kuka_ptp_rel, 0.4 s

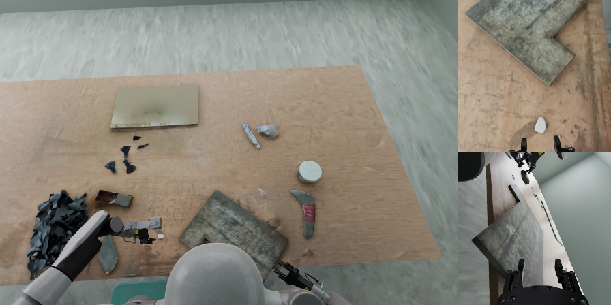R joints -82 54 11 -102 -67 -42 -60, 115 -248 82, 63 77 -8, 43 -26 86, 49. L joints -113 87 137 -112 -25 17 -55, 294 298 68, 3 -37 -93, -100 -7 -1, 44. Camera 80 -37 1216, 46 -3 -89, -7 -100 0

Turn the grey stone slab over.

R: PTP_REL {A1 1.08, A2 -1.33, A3 -1.50, A4 0.50, A5 -4.10, A6 3.26, A7 -1.61}
R: GRIP(50.3)
L: GRIP(44.7)
